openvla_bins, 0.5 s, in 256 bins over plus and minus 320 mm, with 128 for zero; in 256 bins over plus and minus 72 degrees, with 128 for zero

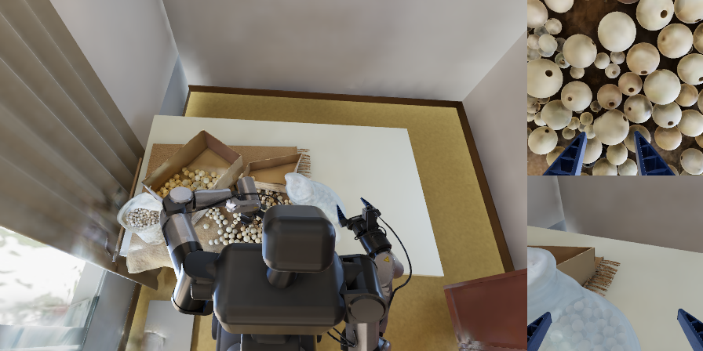R 349 115 1157, -27 -69 67, 96 -26 12, 101. L -63 199 1331, 1 46 89, -42 81 -41, 37. Camera 1315, 1 -46 -89

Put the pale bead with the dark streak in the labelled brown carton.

128 128 128 128 128 128 255 128 130 131 128 127 127 91
